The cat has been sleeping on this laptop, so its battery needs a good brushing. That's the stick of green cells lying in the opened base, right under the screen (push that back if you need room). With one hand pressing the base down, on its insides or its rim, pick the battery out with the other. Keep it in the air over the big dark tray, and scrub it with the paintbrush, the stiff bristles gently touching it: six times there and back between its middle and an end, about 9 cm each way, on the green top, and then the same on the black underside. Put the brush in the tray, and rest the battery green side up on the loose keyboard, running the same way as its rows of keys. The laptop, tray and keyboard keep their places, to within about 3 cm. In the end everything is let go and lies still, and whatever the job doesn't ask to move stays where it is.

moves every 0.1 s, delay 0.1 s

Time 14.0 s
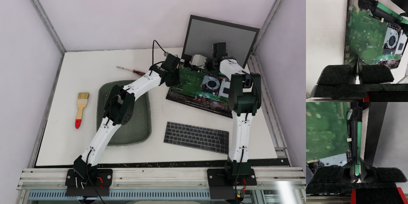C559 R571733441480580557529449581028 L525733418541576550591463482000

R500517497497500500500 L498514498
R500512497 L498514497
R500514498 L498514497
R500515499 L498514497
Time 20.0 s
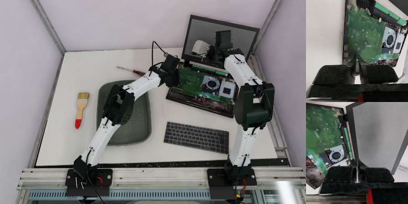C559 R567699432486571568538440570011 L529731417546573550589458480038

R506540503489491497514 L485500503498498506500
R508550506488491498516 L486499504498498505481
R510551507489493499506 L491497505499499503484
R509540506493495500500 L497496505500499501476
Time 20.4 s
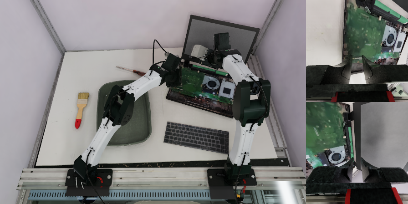C559 R568712434483578561530445578029 L524732416539578548592464483021

R506528508497497500500 L503493504501500500487
R502513508 L505495503502501499484
R500506507 L507495504503501498494
R501503504 L508498504503501497500
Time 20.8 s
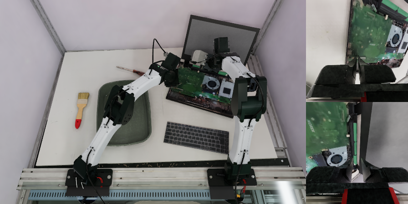C559 R569718435483579558528447580029 L523733416536580548593467484000

R501502502 L508501504503501496500
R501503501 L509505504503501496500
R501503501 L509508504503501496500
R501503500 L509507504503501496500
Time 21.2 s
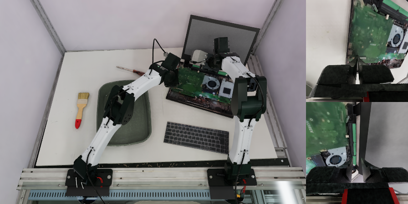C559 R569718436482579559528447580029 L523733417536580548593467484000

R502503500 L509507504503501496500
R501501500 L509507504503501496500
L509507504503501496500
L509507504503501496500
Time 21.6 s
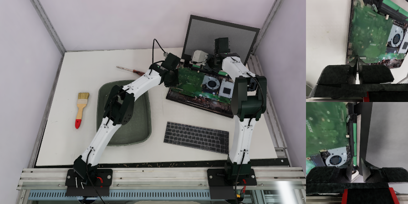C559 R569719436481579559528447580029 L523733417536580548593467484000

L509507504502501496500
L509507504502501496500
R500501498 L509507504502501496500
L509507504502501496500
L509507504502501496500
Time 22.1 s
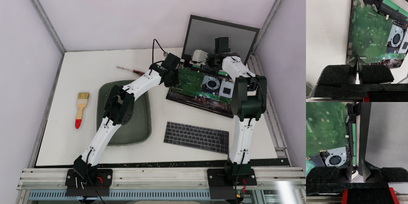C559 R569719436481579559528447580029 L523733417536580548593467484000

L509507504502501496500
L509507504502501496500
L509507504502501496500
L509507504502501496500
R501504504 L508507504502501496500
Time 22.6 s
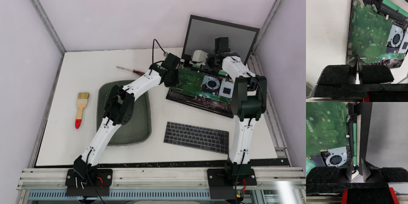C559 R569719436481579558528448580029 L523733417536580548593467484000

R502510508500499500500 L508507503502501497500
R504515512 L508507503502501497500
R505518513 L508507503502501497500
R505517511 L508507503502501497500
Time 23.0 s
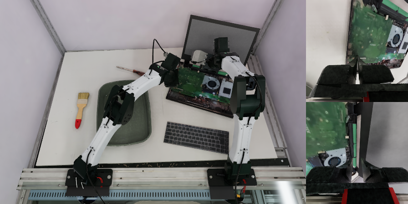C559 R570723438481580557528449581029 L523733417536580548593467484000

R504512510502499501500 L508507503502501497500
R503508509503499501500 L508507503502501497500
R502506510504499501500 L508507503502501497500
R502504508504500500500 L508507503502501497500
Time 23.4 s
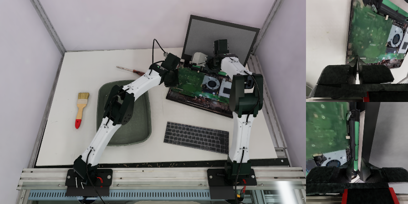C559 R571727439481581556528450582029 L523733417536580548593467484000

R501502506503500500500 L508507503502501497500
R501501505 L508507503502501497500
R501501503 L508507503502501497500
R501501503 L508507503502501497500
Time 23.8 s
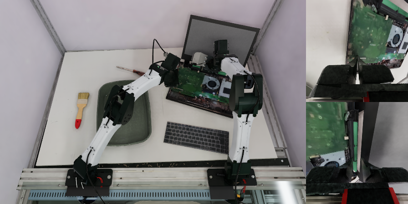C559 R571727440480580557527449581029 L523733417536580548593467484000

R501501503 L508507503502501497500
R501501502 L508507503502501497500
R501502501 L508507503502501497500
R501503500 L508507503502501497500
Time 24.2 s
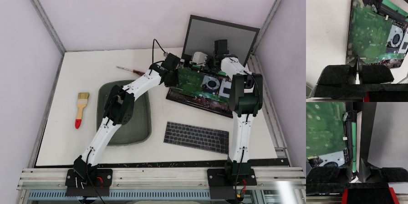C559 R571727441480579559527447580029 L523733417536580548593467484000

R501504498 L508507503502501497500
R501504498 L508507503502501497500
R501503497 L508507503502501497500
R500503497 L508507503502501497500
R500503497 L508507503502501497500
R500503497 L508507503502501497500
R500507494497500500500 L508507503502501497500
R501511491495500500500 L508507503502501497500
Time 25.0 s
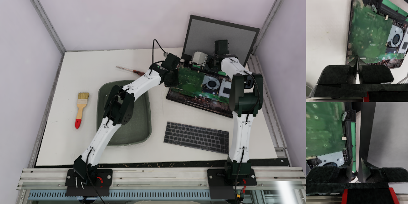C559 R571727442480579559528447580029 L523733417537580548593467484000

R501515491494500500500 L508507503502501497500
R502518491494500500500 L508507503502501497500
R501519492494500500500 L508507503502501497500
R501518493495500500500 L508507503502501497500
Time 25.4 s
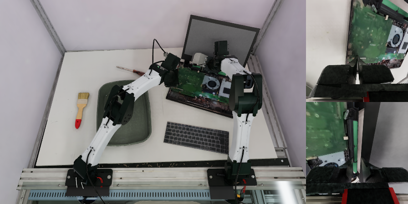C559 R572730441481580557528449581029 L523733417537580548593467484000

R500516496496499500500 L508507503502501497500
R500515498 L508507503502501497500
R499514501499499500500 L508507503502501497500
R499513502 L508507503502501497500
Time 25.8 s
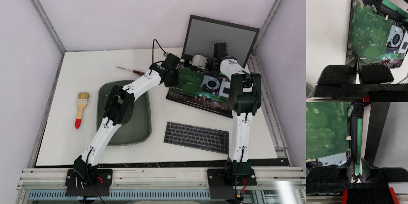C559 R572734441481581556527450582029 L523733417537580548593467484000

R498514502500500501500 L508507503502501497500
R498514502 L508507503502501497500
R498514503 L508507503502501497500
R498514504 L508507503502501497500
R498514504 L508507503502501497500
R498514504 L508507503502501497500
R498514504 L508507503502501497500
R498514504 L508507503502501497500
R498514504 L508507503502501497500
R498514504 L508507503502501497500
R498514504 L508507503502501497500
R498514504 L508507503502501497500
R498514504 L508507503502501497500
R498514504 L508507503502501497500
R498514504 L508507503502501497500
R498514504 L508507503502501497500
R498514504 L508507503502501497500
R497509502500500501500 L508507503502501497500
R495504500500499500500 L508507503502501497500
R493503501501499500500 L508507503502501497500
R491502502501498500500 L508507503502501497500
R491503502 L508507503502501497500
R493503502 L508507503502501497500
R494508502501499500495 L508507503502501497500
R495513503500499500495 L508507503502501497500
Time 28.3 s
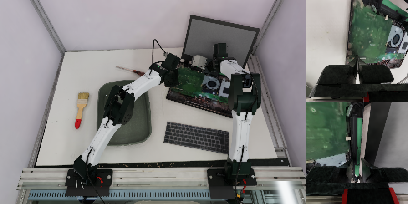C559 R572734441481581556527450582029 L523733417537580548593467484000

R495517503 L508507503502501497500
R496519504 L508507503502501497500
R496519504500499500474 L507507502502501497500
R496518504500499500474 L507507502501501497500
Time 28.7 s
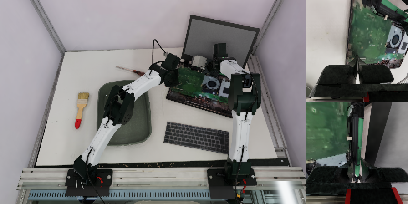C559 R572734441480581556527450582024 L524733417537579549593466483000

R496518504500499500476 L506507501
R496518504500499500476 L505507500
R495518504500499500476 L505507500
R495514503 L504507499
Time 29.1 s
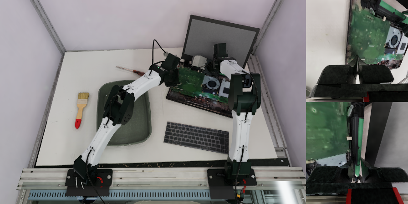C559 R572734441480581556527450582024 L524733418538578550592465483000

R494510502 L504507499
R495510502 L503507498
R495511502 L502507498
R495510502 L502507498
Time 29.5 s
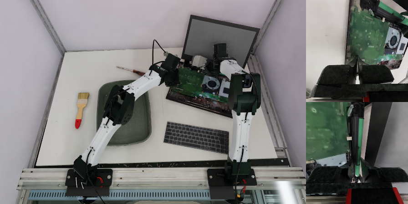C559 R572734441480581556527450582024 L524733418539577551592465483000

R495510502 L502507498
R496510502 L501507497
R495510502 L501507497
R495510502 L501507497
R495511502 L501507497
R496511502 L501507497
R495511502 L501507497
R495510502 L501507497
R495510502 L501507497
R496510502 L501507497
R498505499499500500514 L501507497
R500499496498500501500 L501507497
R499497495 L501507497
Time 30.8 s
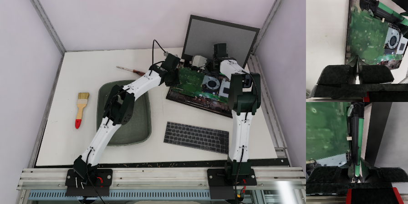C559 R572734442481580557527449581031 L525733419539577551592465482000

R496497492496500501496 L501507497
R495495492495500502500 L501507497
R494493492494501502500 L501507497
R493490493494501502500 L501507497
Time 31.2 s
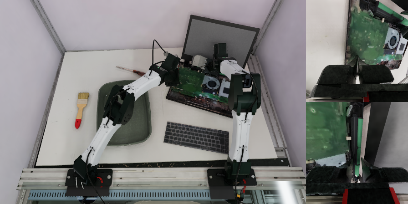C559 R572734441481580556527449582028 L525733419539577551592464482000

R492489494495501502500 L501507497
R491489495495501502500 L501507497
R490489497496502503500 L501507496
R491489499496502503500 L501507497
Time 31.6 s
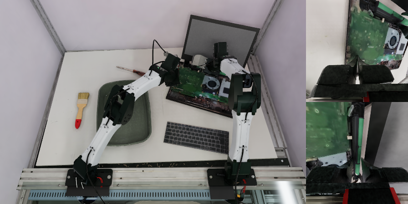C559 R572733440481582553528453584028 L525733419539577551592464482000

R490489501497502503500 L501507497
R490491502498501502500 L501507497
R491492501 L501507497
R491493501 L501507497
